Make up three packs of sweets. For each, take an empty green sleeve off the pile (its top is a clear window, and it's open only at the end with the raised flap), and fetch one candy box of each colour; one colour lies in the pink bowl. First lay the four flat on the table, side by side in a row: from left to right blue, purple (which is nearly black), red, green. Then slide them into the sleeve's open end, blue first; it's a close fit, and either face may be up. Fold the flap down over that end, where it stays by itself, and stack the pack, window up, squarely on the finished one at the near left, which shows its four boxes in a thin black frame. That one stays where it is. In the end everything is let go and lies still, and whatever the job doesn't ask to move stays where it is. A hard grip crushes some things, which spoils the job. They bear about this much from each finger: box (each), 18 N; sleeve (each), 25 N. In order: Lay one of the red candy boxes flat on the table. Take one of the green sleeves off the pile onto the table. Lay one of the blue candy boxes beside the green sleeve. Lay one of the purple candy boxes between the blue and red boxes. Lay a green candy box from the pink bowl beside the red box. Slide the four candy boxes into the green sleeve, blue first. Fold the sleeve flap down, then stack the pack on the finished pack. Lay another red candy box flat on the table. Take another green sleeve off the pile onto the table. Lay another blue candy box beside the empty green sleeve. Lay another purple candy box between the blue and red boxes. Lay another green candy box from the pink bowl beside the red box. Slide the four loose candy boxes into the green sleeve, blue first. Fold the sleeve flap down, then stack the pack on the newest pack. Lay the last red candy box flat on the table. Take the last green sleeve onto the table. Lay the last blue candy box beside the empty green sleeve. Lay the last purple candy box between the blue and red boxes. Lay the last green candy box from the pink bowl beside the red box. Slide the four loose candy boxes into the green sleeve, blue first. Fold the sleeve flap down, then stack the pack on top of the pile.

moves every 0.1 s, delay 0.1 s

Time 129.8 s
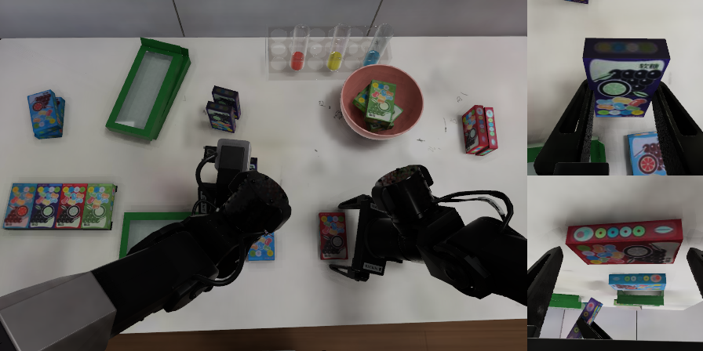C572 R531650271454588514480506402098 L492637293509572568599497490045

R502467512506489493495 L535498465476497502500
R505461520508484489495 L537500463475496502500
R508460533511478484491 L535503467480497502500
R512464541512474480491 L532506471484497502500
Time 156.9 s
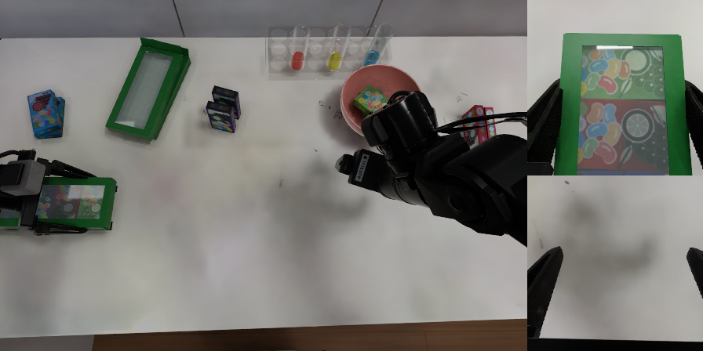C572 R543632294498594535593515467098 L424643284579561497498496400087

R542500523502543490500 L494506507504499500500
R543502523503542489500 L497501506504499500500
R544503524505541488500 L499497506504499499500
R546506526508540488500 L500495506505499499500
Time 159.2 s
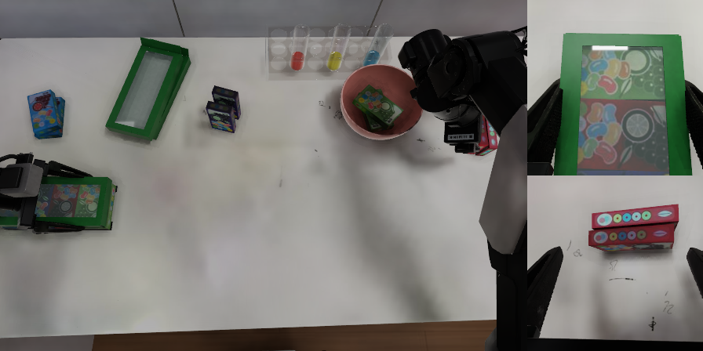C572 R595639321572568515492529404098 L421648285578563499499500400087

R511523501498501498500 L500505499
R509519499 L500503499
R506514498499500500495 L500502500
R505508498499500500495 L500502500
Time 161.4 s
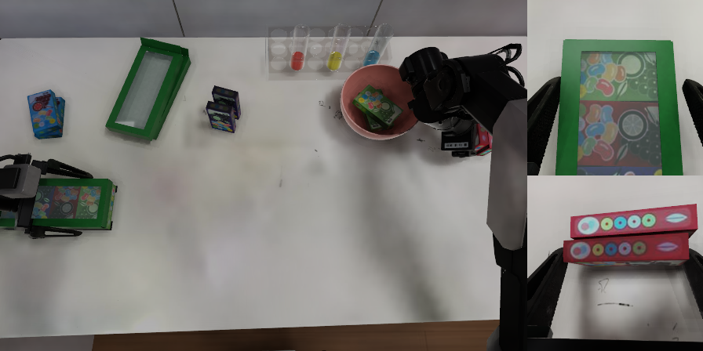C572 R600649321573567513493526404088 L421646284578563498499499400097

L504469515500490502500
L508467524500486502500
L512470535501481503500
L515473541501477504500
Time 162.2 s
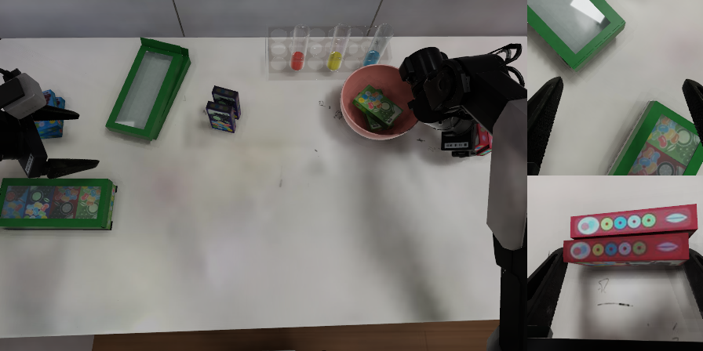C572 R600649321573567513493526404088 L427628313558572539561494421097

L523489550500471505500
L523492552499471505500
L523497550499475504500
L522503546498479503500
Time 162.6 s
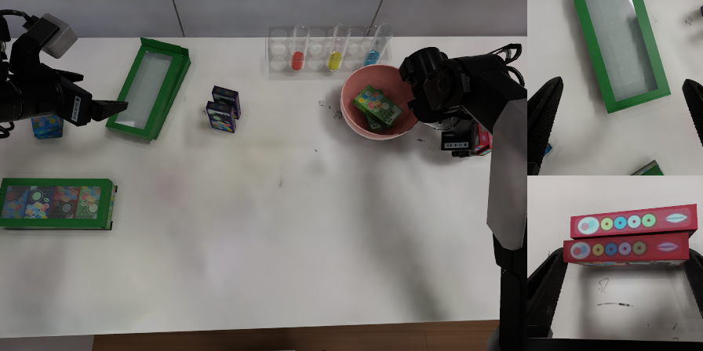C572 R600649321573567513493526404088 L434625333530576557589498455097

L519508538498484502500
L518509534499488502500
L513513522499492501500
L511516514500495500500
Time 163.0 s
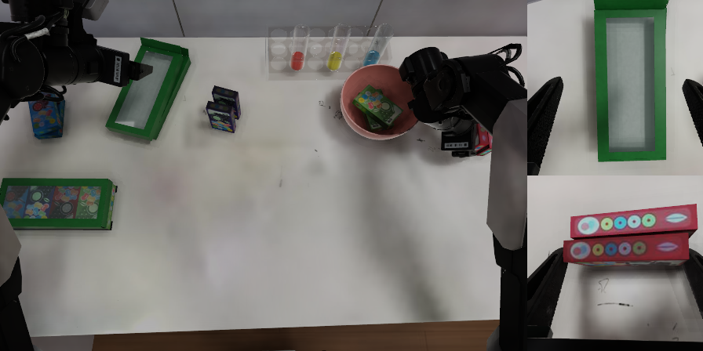C572 R600649321573567513493526404088 L439628344517579559596500472097

L506515504
L503511500
L502507497
L501499498
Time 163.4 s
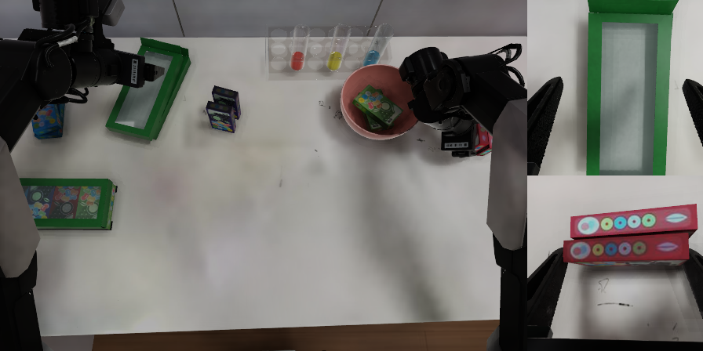C572 R600649321573567513493526404088 L440635346515580559597500476097

L501494500
L501495500
L501497500
L501497500
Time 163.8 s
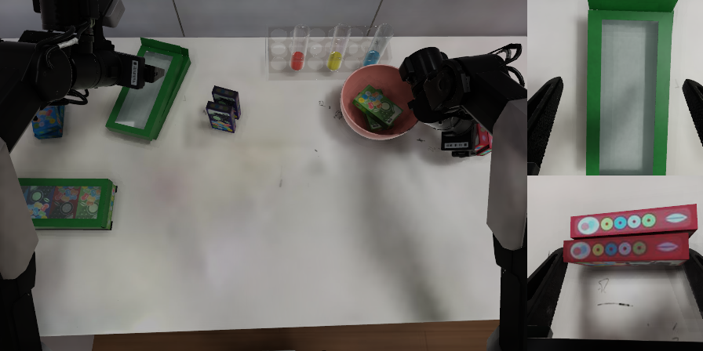C572 R600649321573567513493526404088 L440634346515579559597500476097

L501497500
L501497500
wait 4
L502508496
L503516493501501500500
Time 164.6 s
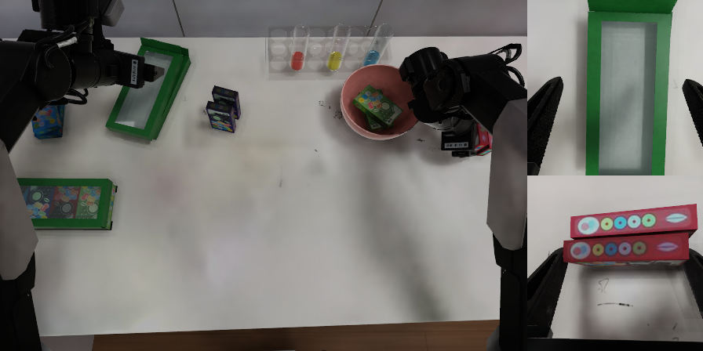C572 R600649321573567513493526404088 L441634346515579560597500476097

L504525490
L503529490500501500500
L501526493
L500522496
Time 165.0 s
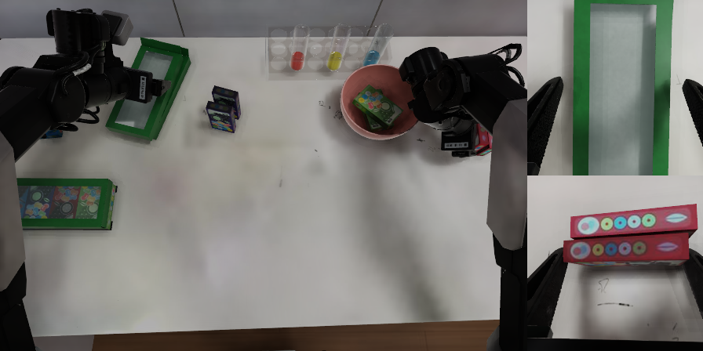C572 R600649321573567513493526404088 L442642344516578561597500475097

L499516499499500500495
L499513500499500500495
L499508500500500500491
L499508499499501500491
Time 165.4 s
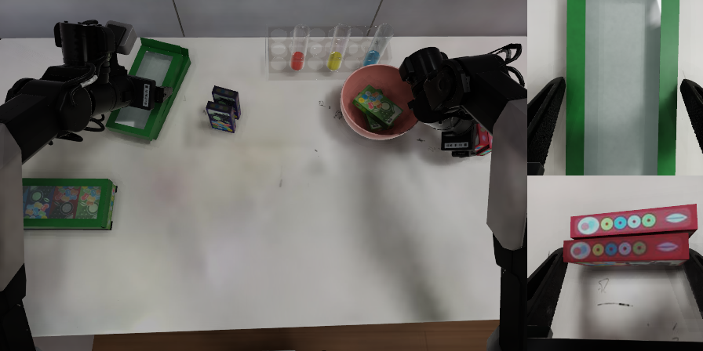C572 R600649321573567513493526404088 L442645344516577562597500475092

L499506499499501500491
L499505500499500500495
L500505500
L500505500
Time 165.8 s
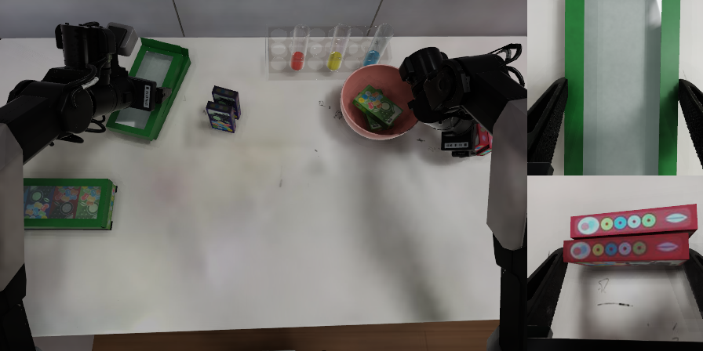C572 R600649321573567513493526404088 L442646344516577562597500475087

L499506499499500501506
L500505499
L500504500
L500504500
L499504499
L499504499
L500503499
L500503499
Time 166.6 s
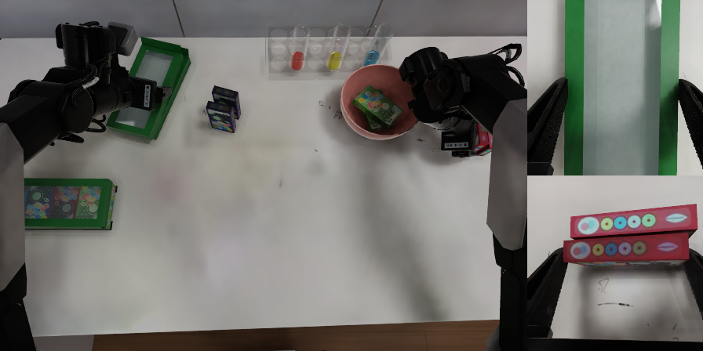C572 R600649321573567513493526404088 L442646344516577562597500475087

L499498499
L499493499
L500484498499501500500
L500476498500503500500
L503463493502507500500
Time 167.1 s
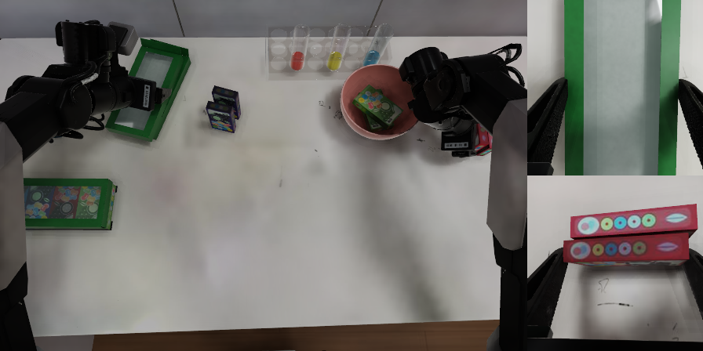C572 R600649321573567513493526404088 L442645343516579558596500474087

L505451490504509499500
L508443475505514498500
L511440463506519498500
L514452445504524499500
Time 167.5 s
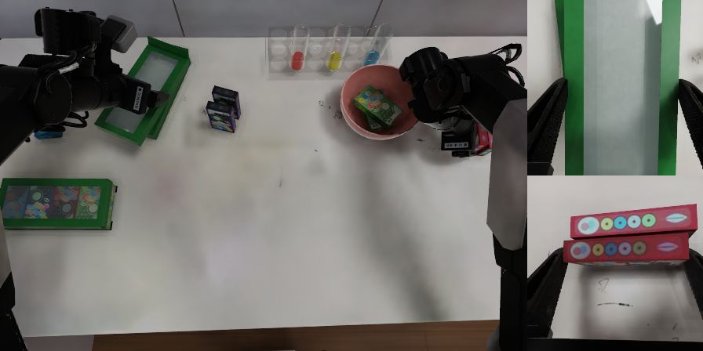C572 R600649321573567513493526404088 L446635335527580553590499456087

L516464436503527499500
L518478430502529499500
L518485429502531499500
L518496430502531499500
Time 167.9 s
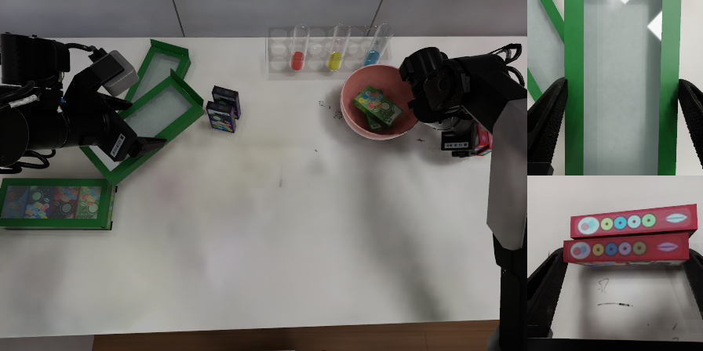C572 R600649321573567513493526404088 L452626310547580539565499424087

L518504432502530499500
L516513438501527499500
L515518445501524499500
L512524457501519499500
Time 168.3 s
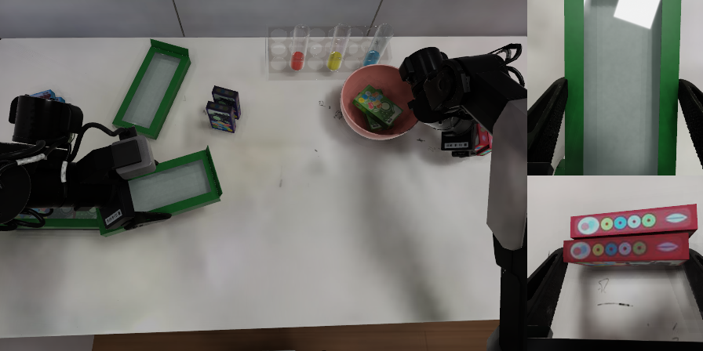C572 R600649321573567513493526404088 L459633284559580515528498404087

L510527467502516499500
L507527479502513499500
L505527486502510499500
L503524494501506499500
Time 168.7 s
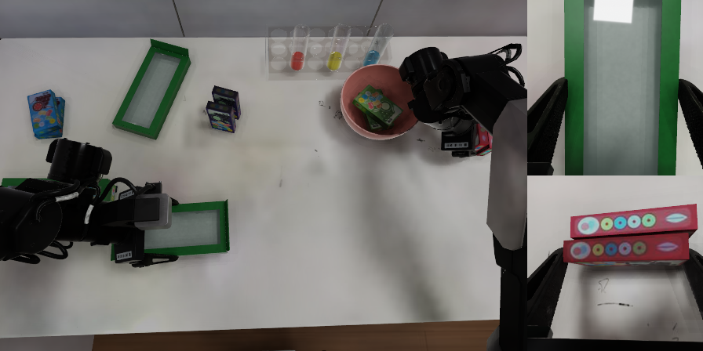C572 R600649321573567513493526404088 L462645272561579503506499400087

L502519497501504499500
L502512501502502499500
L500510501
L499508501
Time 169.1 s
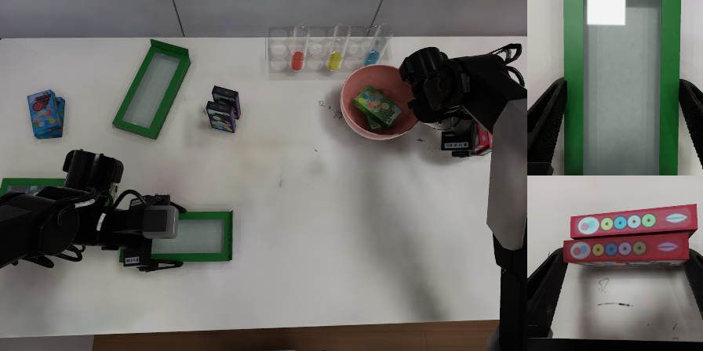C572 R600649321573567513493526404088 L463651271563578500501500400087

L499505500
L499504500
L499504500
L499503500
L499503500
L499504500
L499503500
L499503500500500501514
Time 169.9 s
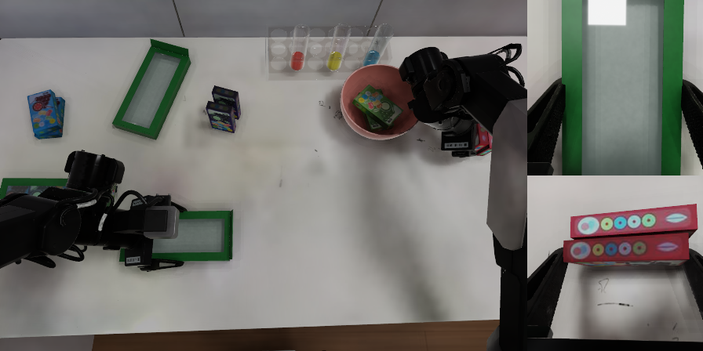C572 R600649321573567513493526404088 L463652271563578500501500400087

L499503500500500501512
L500498501501500500508
L500497501
L500493501
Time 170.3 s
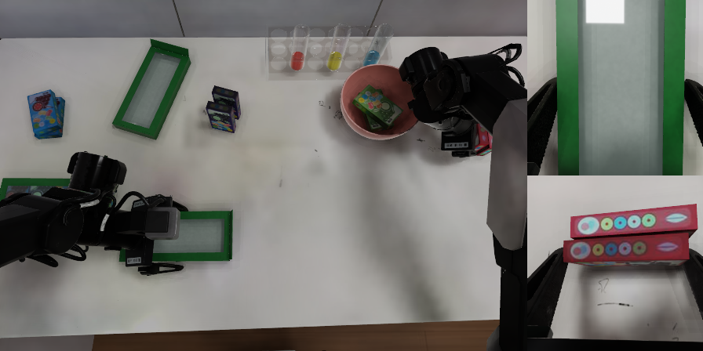C572 R600649321573567513493526404088 L463654270562579499500499400097

L500490501
L500486501
L501481503
L501474504503499499500
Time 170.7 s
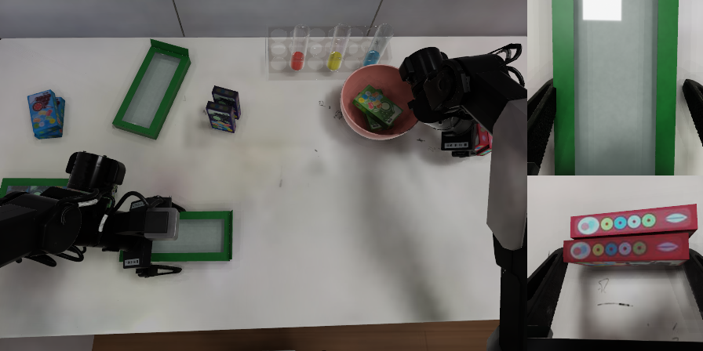C572 R600649321573567513493526404088 L463651270561579498500497400097

L501471504502497499500
L493466511502491499500
L484464518502486499500
L469464531502477500495
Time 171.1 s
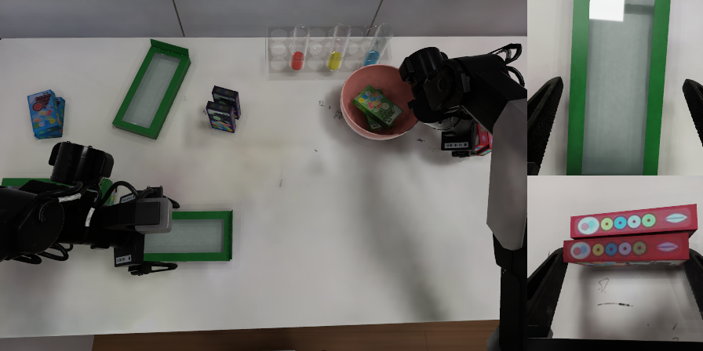C572 R600649321573567513493526404088 L461643271561580502509496400097

L459467540502469501495
L452472545502463501491
L449476545502460501491
L449481545502458502491
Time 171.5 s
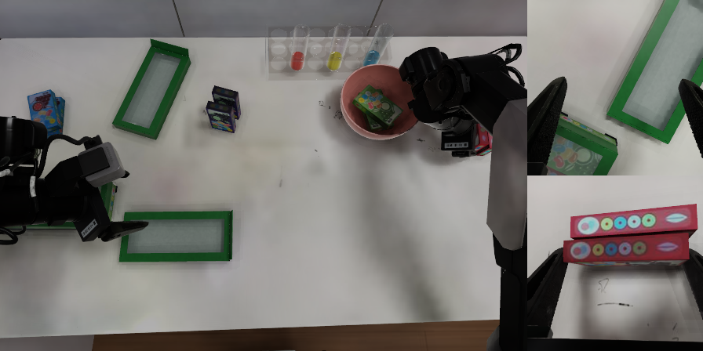C572 R600649321573567513493526404088 L445633286551582527552495415089

L451483544502458502491
L453486543502459501491
L452489543501460501491
L452494543500462502491
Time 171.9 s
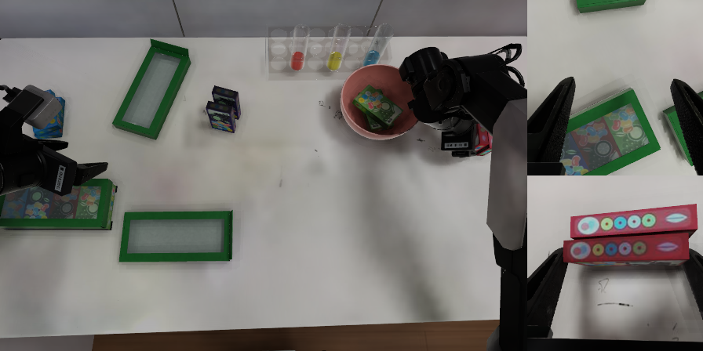C572 R600649321573567513493526404088 L424629303523583550592497462077

L452496543500463502491
L457499539500469501491
L460502536500474501494
L466505531500479500500
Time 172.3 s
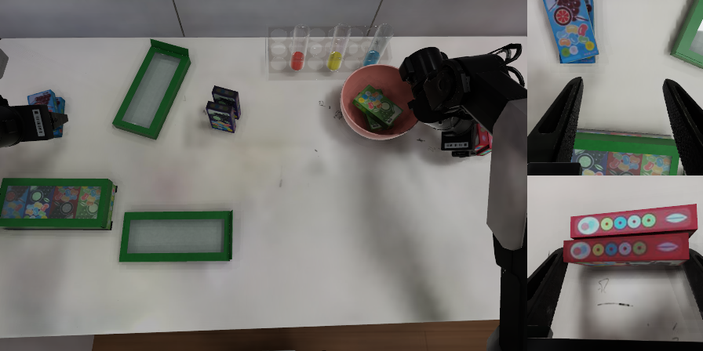C572 R600649321573567513493526404088 L406629318494585553599500512065

L471506528500484500500
L478509520500489500500
L484512515501492500500
L492511508501496500500
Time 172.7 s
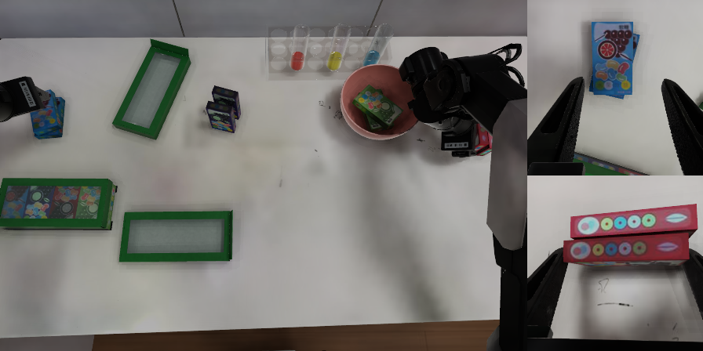C572 R600649321573567513493526404088 L395633327482585549594501533063

L496508506
L498502503
hold
L499497501
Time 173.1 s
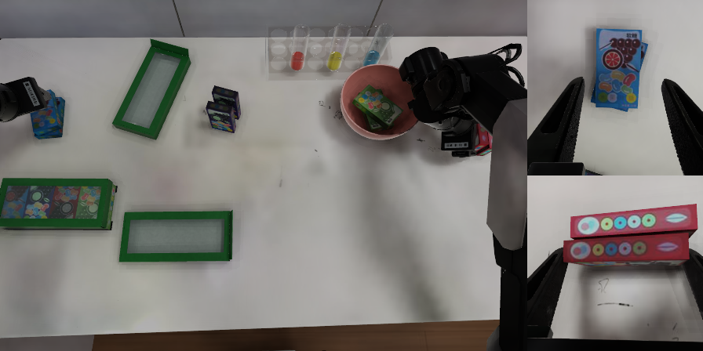C572 R600649321573567513493526404088 L394636329481585549594501535063

L500497501
L500497501
L500497501
L499497501
L500498500
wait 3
L498507503
L497516506500501500500
L496524505
L496531503498502500500
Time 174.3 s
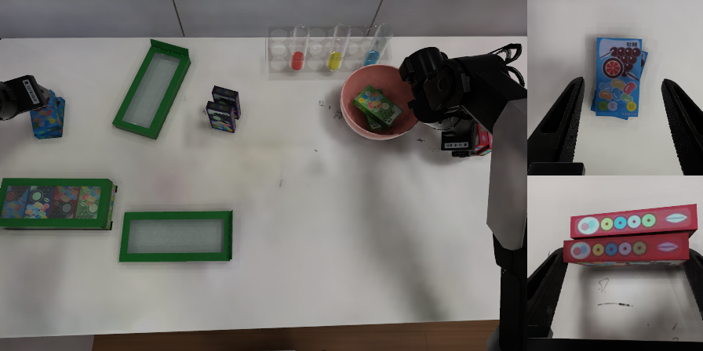C572 R600649321573567513493526404088 L393639331481584551594500535063

L498527500
L499522499
L500515498499500500495
L500512498499500500495
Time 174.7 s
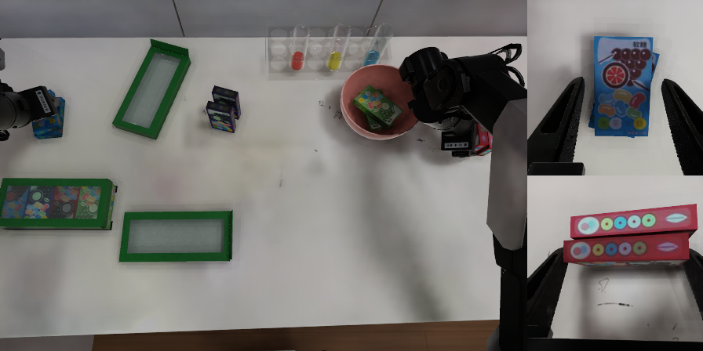C572 R600649321573567513493526404088 L392647331482584551594500533062

L500508499499500500491
L500505499499500500491
L500503499499500500491
L500502499500500500491
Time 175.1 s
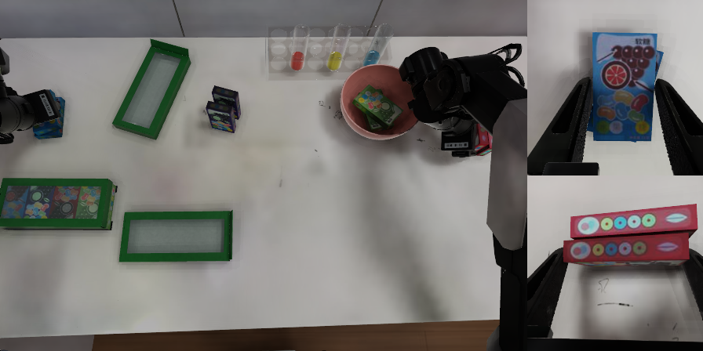C572 R600649321573567513493526404088 L392649331482584551594500533051

L500502499500500500491
L500502499499500500494
L500502499
L500502499
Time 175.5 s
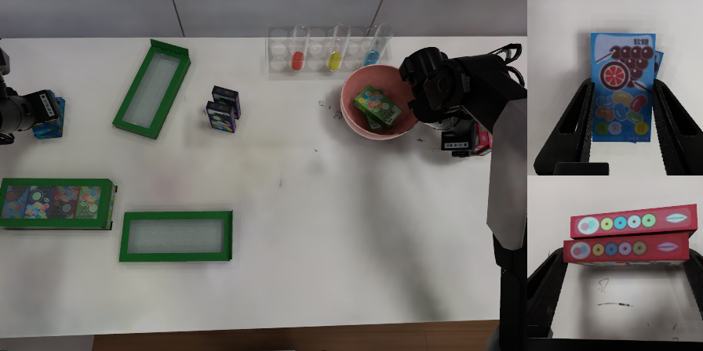C572 R600649321573567513493526404088 L392649331482584551594500533045

L500502499
L500502499499500500506
L500502499
L500502499
hold
L500496499
L500491500
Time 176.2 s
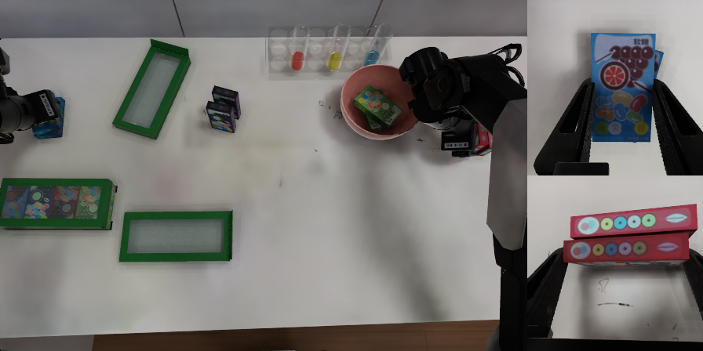C572 R600649321573567513493526404088 L392649331482585550594500533045

L503485498
L505479499
L517477494503501500500
L528474489504502500500
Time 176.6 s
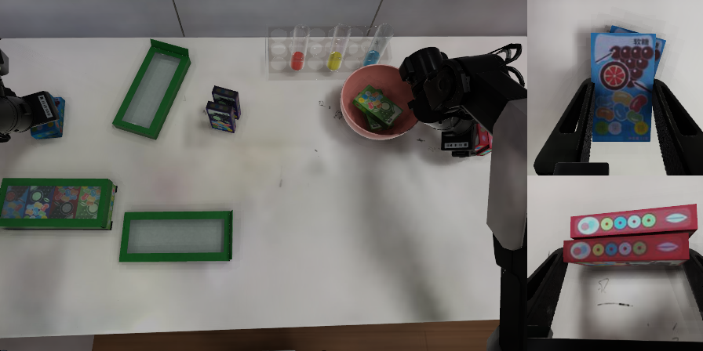C572 R600649321573567513493526404088 L393647329482586547594501534045

L543477480503504500500
L550481476502504500500
L558484471502506500500
L562485469503507500500
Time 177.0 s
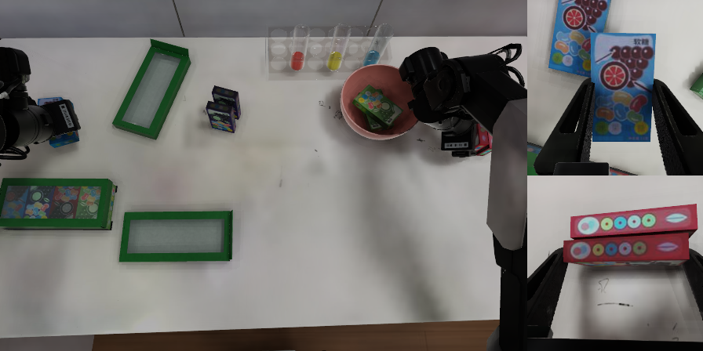C572 R600649321573567513493526404088 L412641319485586548596501529045

L564487467502507500500
L564489467502507500500
L565491467502508499500
L565493466502509499500
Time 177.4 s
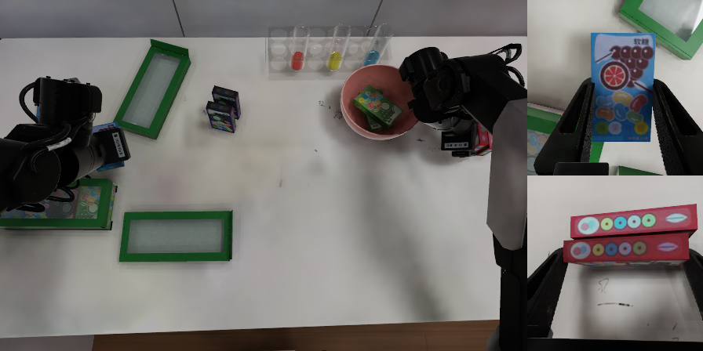C572 R600649321573567513493526404088 L433639308488586549597501522045

L564494466502509499500
L565495465501508499500
L564497465501508499500
L564498466501509499500
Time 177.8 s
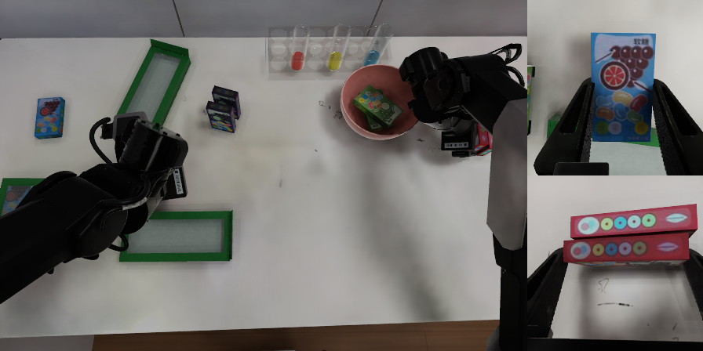C572 R600649321573567513493526404088 L460639292493586550599501512045

L560500469502508499500
L556502471501506499500
L550503474501505499500
L546503477501505499500
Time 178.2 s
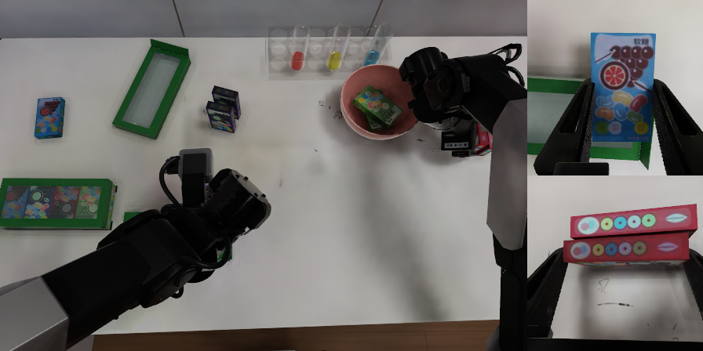C572 R600649321573567513493526404088 L481641281497586551600501505045

L539505480501504499500
L534506483501503499500
L526507487
L521508490
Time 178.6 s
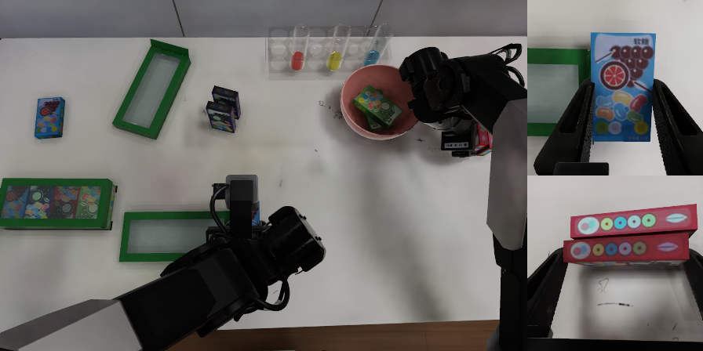C572 R600649321573567513493526404088 L494644274498586551600501501045

L512508494
L507507498501501498500
L504502500
L502499500
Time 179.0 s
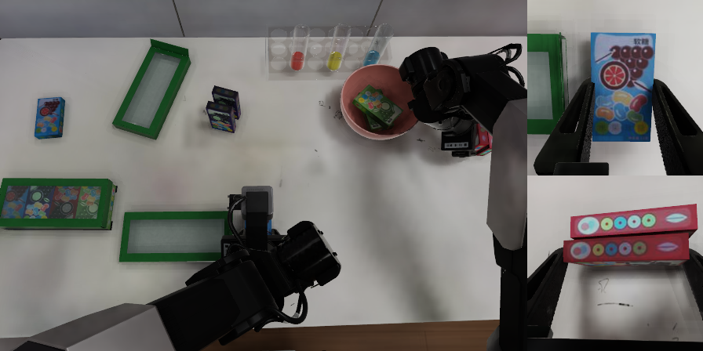C572 R600649321573567513493526404088 L496648272499586551600501501045

L503497501
L503497501
L503497501
L502497500
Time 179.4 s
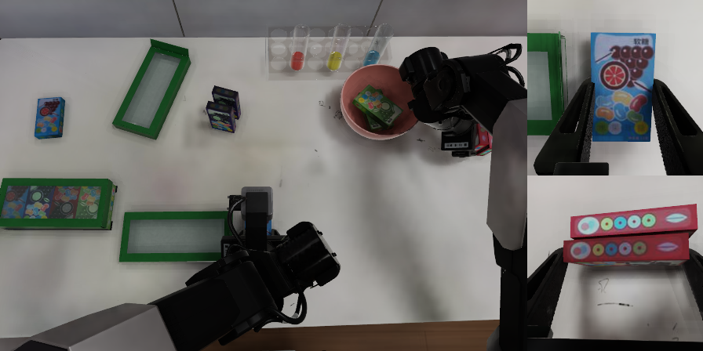C572 R600649321573567513493526404088 L496648272499586551600501501045

L501497500
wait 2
L502506500
L504513499
L502514498
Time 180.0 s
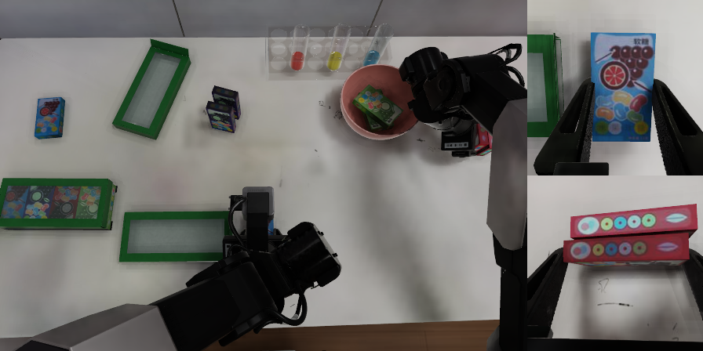C572 R600649321573567513493526404088 L498648272501585552600499500045

L499514498
L499507499
L499503500
hold
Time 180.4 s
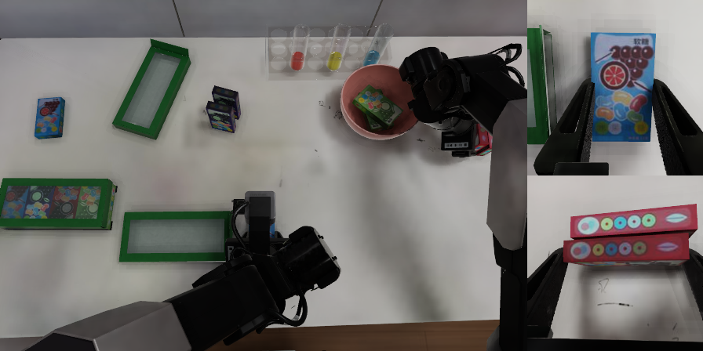C572 R600649321573567513493526404088 L498651272500586551600499500045

hold
R498495499 L500501500499499500514
R497491497 L499501500499499500512
R493486495501500501500 L499501500499500501507
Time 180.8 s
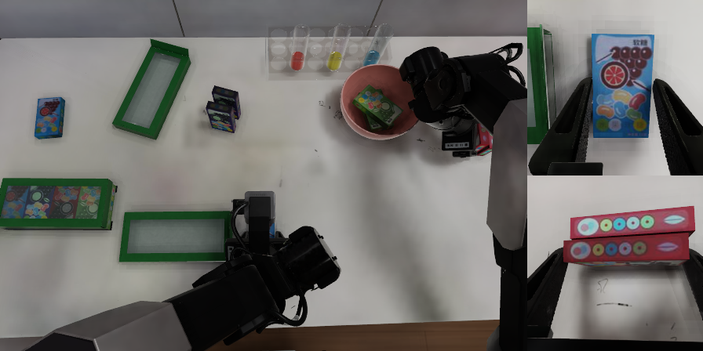C572 R600649321573567512492526404088 L498652272500586551600499500053

R490481494501500503500
R479479488501499508500 L500496500
R471480482502499512500 L500493500
R460480473502498518500 L501488500
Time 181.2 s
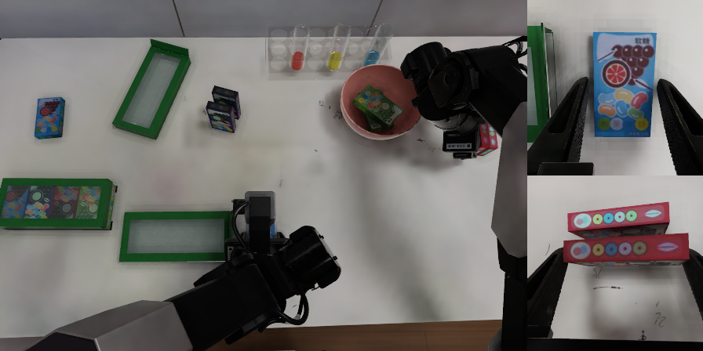C572 R595644317568572511490525404088 L498651272499586551600501500056

R452481467503498524500 L501485500
R444480462505498531500 L500479503502500499500
R441481459505497535500 L499473504504501498500
R441482458506497537500 L493469514509502498506
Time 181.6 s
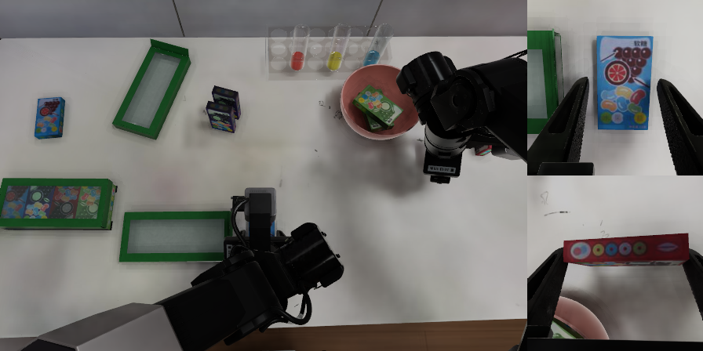C572 R572641301530595512481519404088 L497646272499586552600501500056

R442485458506498537500 L488467523513504498506
R447488459505498534500 L479471537519505496500
R451492461504497531500 L471475546523505496500
R457496466504498526500 L465484549525505496500
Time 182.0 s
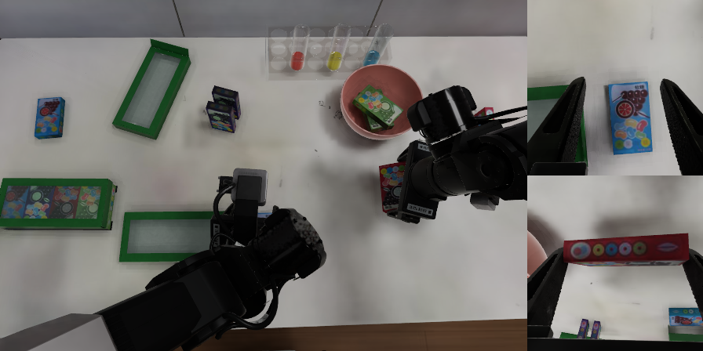C572 R552640288486598516475512404088 L494635283507573568600499491061

R461500468503498521500 L466490549525505496500
R466504472503498516500 L468498544521504497500
R470507475502498513500 L472502541518503497500
R477510481501498509500 L478509535513502499500
